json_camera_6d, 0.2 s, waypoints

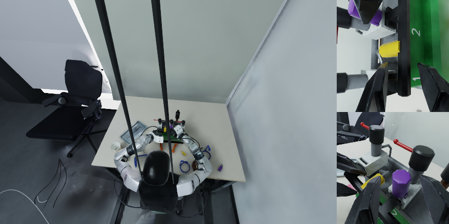R 24 114 936, -61 -50 61, 76 -58 28, 44. L -50 154 962, 61 -20 76, -6 95 30, 35. Camera 1026, 2 -63 -77
{"right": {"position": [0.024, 0.114, 0.936], "rotation": [-0.212, -0.640, -0.738, 0.764, -0.580, 0.283], "gripper": 0.044}, "left": {"position": [-0.050, 0.154, 0.962], "rotation": [0.787, 0.229, -0.573, -0.061, 0.953, 0.297], "gripper": 0.035}}

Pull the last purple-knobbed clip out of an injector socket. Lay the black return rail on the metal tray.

{"right": {"position": [0.025, 0.114, 0.939], "rotation": [-0.213, -0.647, -0.732, 0.769, -0.573, 0.283], "gripper": 0.040}, "left": {"position": [-0.050, 0.154, 0.963], "rotation": [0.787, 0.230, -0.572, -0.062, 0.952, 0.298], "gripper": 0.031}}
